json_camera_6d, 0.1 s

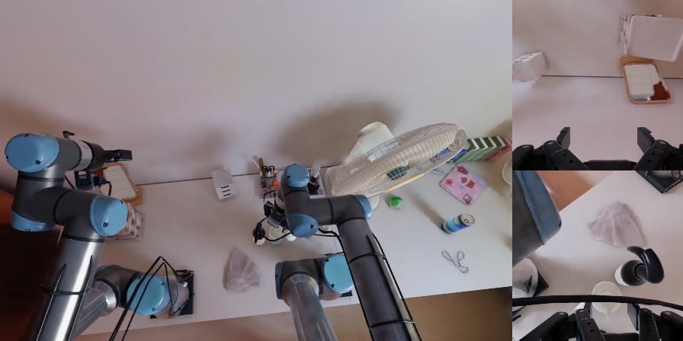R 82 206 946, -10 63 77, -83 -49 29, 50. L -441 -37 788, -3 -1 100, -99 12 -3, 88. Camera 1099, -2 -49 -87
{"right": {"position": [0.082, 0.206, 0.946], "rotation": [-0.556, 0.611, -0.563, -0.825, -0.486, 0.288], "gripper": 0.050}, "left": {"position": [-0.441, -0.037, 0.788], "rotation": [0.118, 0.993, 0.009, -0.992, 0.118, -0.032], "gripper": 0.088}}

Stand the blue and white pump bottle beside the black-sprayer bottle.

{"right": {"position": [0.087, 0.159, 0.881], "rotation": [-0.556, 0.612, -0.562, -0.825, -0.486, 0.287], "gripper": 0.050}, "left": {"position": [-0.441, -0.037, 0.788], "rotation": [0.118, 0.993, 0.010, -0.992, 0.118, -0.032], "gripper": 0.088}}
